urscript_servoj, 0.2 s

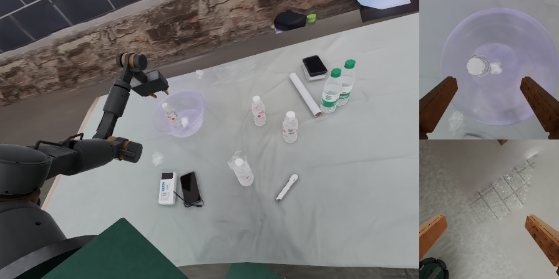R joints 116 -88 73 76 -9 -50 -157, 449 -430 -43, 41 -2 -91, -3 -100 1, 72. L joints -143 -57 84 -77 -18 88 -25, 624 804 259, 27 22 -94, 63 -77 0, 56. Base. Head 36 59. Camera 265 31 833, 32 53 -79, 54 -79 -31
servoj([2.0255, -1.5345, 1.2761, 1.3212, -0.1555, -0.8800, -2.7396]) # right
rq_move(0) # right
servoj([-2.4962, -0.9991, 1.4628, -1.3436, -0.3227, 1.5350, -0.4446]) # left
rq_move(55) # left
set_base([0.000, 0.000, 0.0000])
set_head([0.6324, 1.0344])

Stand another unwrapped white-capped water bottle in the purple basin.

servoj([-2.4659, -1.0530, 1.4995, -1.4772, -0.3005, 1.5457, -0.4474]) # left
rq_move(56) # left
set_base([0.000, 0.000, -0.0006])
set_head([0.6306, 1.0342])
